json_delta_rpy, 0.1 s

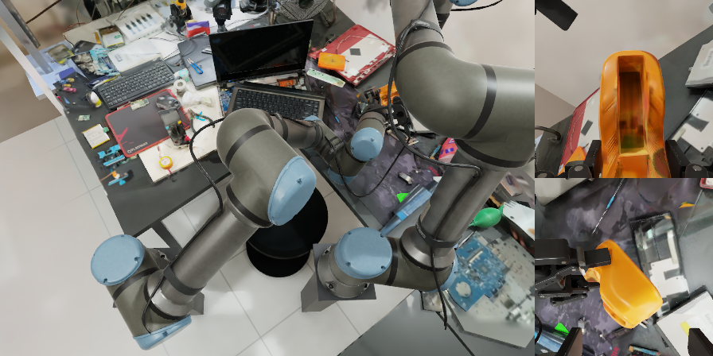R 542 -500 246, -24 8 -97, 78 -58 -24, 87. L 510 -441 148, 82 -42 -39, -57 -45 -69, 56. Camera -187 -42 972, 46 -3 -89, -3 -100 1

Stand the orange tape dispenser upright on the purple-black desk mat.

{"right": {"position": {"x": -0.7, "y": 0.1, "z": -0.4}, "rotation": {"roll": 0.1, "pitch": -0.8, "yaw": -1.2}, "grip": 1.00}, "left": {"position": {"x": -14.9, "y": 6.7, "z": -5.9}, "rotation": {"roll": -2.6, "pitch": 5.6, "yaw": 6.8}, "grip": 0.46}}
